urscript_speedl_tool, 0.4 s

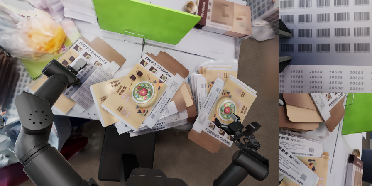R 631 721 -28, -21 58 79, 97 4 24, 107. L -270 918 183, 0 100 2, 79 1 -61, 35. Camera 939, 16 98 13, 99 -17 0

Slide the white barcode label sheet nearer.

speedl(in_tool([0.000, 0.000, 0.000, 0.00, 0.00, 0.00]), a=5) # right
rq_move(0) # right
speedl(in_tool([-0.031, 0.049, -0.002, 0.00, 0.00, 0.00]), a=5) # left
rq_move(173) # left
